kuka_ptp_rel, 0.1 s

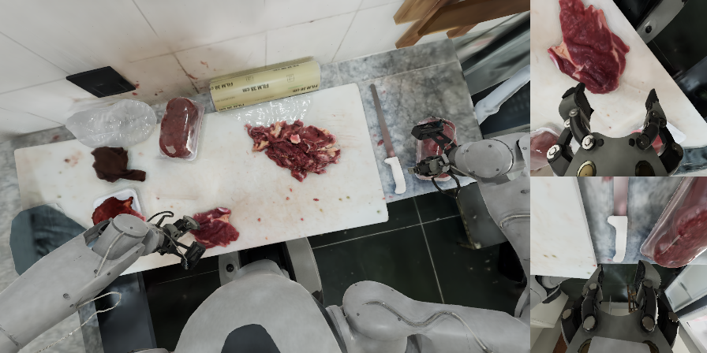R joints -57 26 52 -96 19 -8 76, 264 -577 107, 0 0 -100, 0 -100 0, 55. L joints 113 59 -104 -129 59 -36 16, 234 193 60, -21 -21 -96, -67 74 -1, 97. Camera 311 -92 782, 7 -2 -100, -25 -97 0

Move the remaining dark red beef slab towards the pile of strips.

R: GRIP(55.8)
L: PTP_REL {A1 0.94, A2 1.31, A3 -1.97, A4 -0.46, A5 -2.46, A6 0.71, A7 -1.17}
L: GRIP(97.0)
